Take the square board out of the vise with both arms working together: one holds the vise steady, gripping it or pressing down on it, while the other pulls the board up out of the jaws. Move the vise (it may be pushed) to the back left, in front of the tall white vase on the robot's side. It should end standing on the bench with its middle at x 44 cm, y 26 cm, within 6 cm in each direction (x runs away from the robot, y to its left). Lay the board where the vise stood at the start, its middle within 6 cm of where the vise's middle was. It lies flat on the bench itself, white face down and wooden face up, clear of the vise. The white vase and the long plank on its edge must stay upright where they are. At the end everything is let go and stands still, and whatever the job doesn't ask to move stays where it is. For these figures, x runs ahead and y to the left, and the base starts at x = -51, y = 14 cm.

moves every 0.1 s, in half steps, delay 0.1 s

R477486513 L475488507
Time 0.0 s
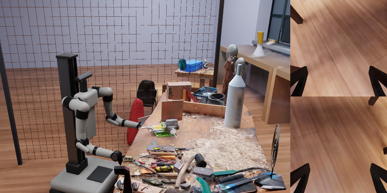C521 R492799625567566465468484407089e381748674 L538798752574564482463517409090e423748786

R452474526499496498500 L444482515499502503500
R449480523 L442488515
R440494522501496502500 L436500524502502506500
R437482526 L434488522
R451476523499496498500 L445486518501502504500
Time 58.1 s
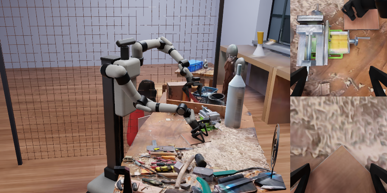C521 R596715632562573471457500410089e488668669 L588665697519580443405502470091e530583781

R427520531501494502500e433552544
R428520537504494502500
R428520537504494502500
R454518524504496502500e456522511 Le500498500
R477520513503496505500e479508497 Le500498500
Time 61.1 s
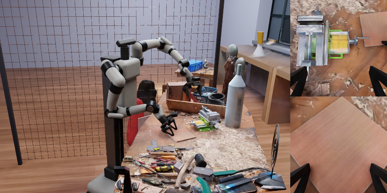C521 R551715653566571477467500406089e440686677 L588665697519580443405502470091e530583781

R480516516502496506500
R482516517503498505500
R486516515
R487516513
R489516512
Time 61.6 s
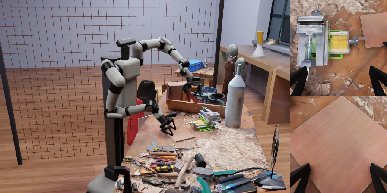C521 R549715653566571477467500406089e440686676 L589665697520580443405502470091e530583781

R489516512
R489516512
R489516512
R489516512
R496492508501498504492
R503468501499500503492
R523458491502498506493
R544456479503498508500
R572462475505494514493e611488492
R578482476509492523494e628476485
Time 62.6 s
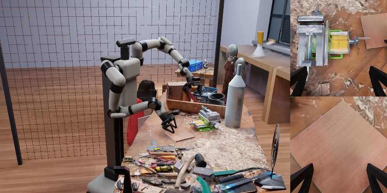C521 R552711652559578480470498405078e447685675 L589665697520580443405502470091e530583781

R559484486507496514500
R563478486506494513495
R567492485509490523495
R556490486507494517500
R564470487506494508495
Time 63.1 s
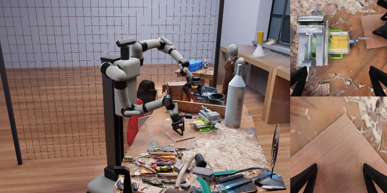C521 R567711646542590486474497403068e473677668 L589665697520580443405502470091e530583781

R557488495509492516495
R552492481504494519500
R540476484500496507500
R537480497502496503495
R530490498505496507495
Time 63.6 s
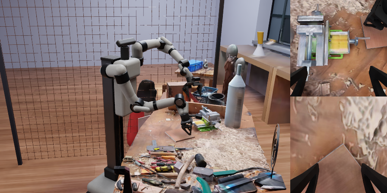C521 R576711644531595492479498402061e487666660 L589665697520580443405502470091e530583781

R529494497506496508500
R534482496502496503500
R530482498501498502500e533464502
R524488500502498503500e529466504
R524490503505498504500
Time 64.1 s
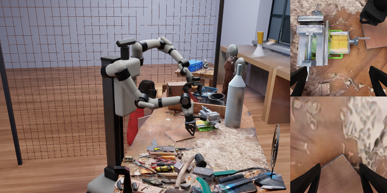C521 R580712643523597494481498402058e495658658 L589665697520580443405502470091e530583781

R524488503504496502500
R523484499
R517486503
R509490503
R508492504
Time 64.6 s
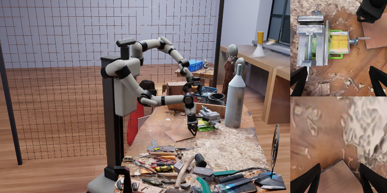C521 R582712642521598495482499402058e498653657 L589665697520580443405502470091e530583781

R508492504
R508492504
R507492503
R506494501
hold
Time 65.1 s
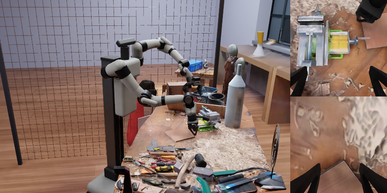C521 R583711643522598496483500401058e498653657 L589665697520580443405502470091e530583781

hold
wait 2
R496512501
R491526501
R487534502
R484538501
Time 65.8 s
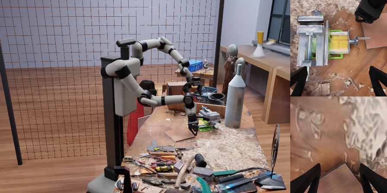C521 R583714643523597497483501402058e498653657 L589665697520580443405502470091e530583781

R486532500
R487526502
R483518507
R477510506
R475506505
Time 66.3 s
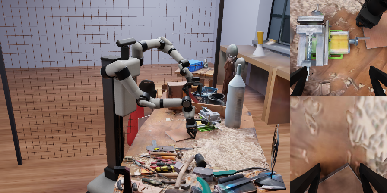C521 R581718644524597497483501401058e495658658 L589665697520580443405502470091e530583781

R470506506
R466506511
R460506513
R456508513
R454510514501500504500
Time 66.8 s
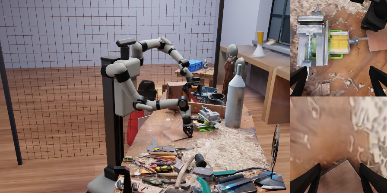C521 R575718647524597496482501402058e489664659 L589665697520580443405502470091e531583781

R453510513
R451510510
R450506512498498504500
R450506512
R450504512
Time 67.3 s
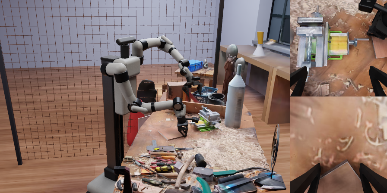C521 R566718650524597497483501401058e480667659 L588664697519580443405502470091e532580781

R451504514
R452504518501498504500
R453506520
R455506519499498503500
R461506517 L500504500
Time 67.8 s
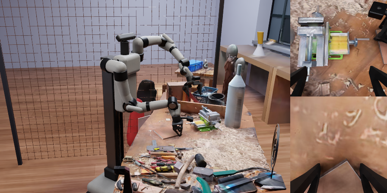C521 R558718654525597498484502401058e473667662 L588664697519580443405502470091e533577780

R466508514 L500506500
R478504507 L498504501
R477506509498498504500
R477504509
R474506511
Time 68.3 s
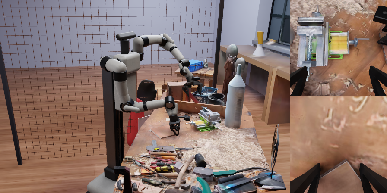C521 R555718656525597497485501401058e468668664 L588664697520580443405502470091e534576780

R472506509
R475504510499498503500
R478508507
R483506504
R488504503
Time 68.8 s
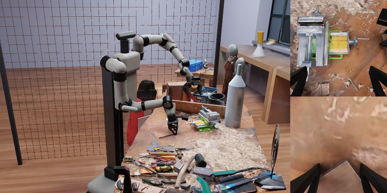C521 R553718657526597497485501401058e466668664 L588664697520580443405502470091e534576779

R485506503
R487506502
R487506502
R489504502
R489504502
R491504501
